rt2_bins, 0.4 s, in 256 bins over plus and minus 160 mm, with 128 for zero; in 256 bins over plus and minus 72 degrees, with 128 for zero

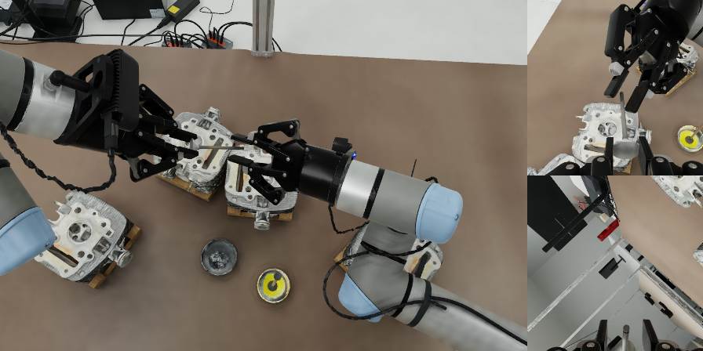R 463 7 364, 36 91 -19, -70 13 -70, 33. L 449 80 395, 18 -65 -74, -98 -16 -10, 25. Camera 210 -29 846, 40 -1 -92, 4 -100 3

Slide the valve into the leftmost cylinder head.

0 119 99 158 128 128 128 128 128 128 128 128 128 128 254
